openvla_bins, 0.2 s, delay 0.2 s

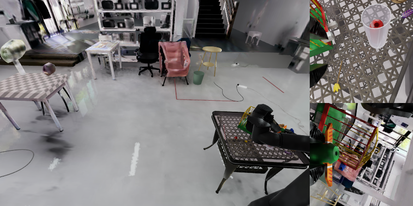R 1093 242 1239, -45 -56 70, 80 -59 4, 35. L 901 243 1237, 27 67 69, -90 43 -6, 45. Camera 1055, 0 -81 -59

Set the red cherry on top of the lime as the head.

128 128 128 128 128 128 0 106 135 132 123 128 138 121
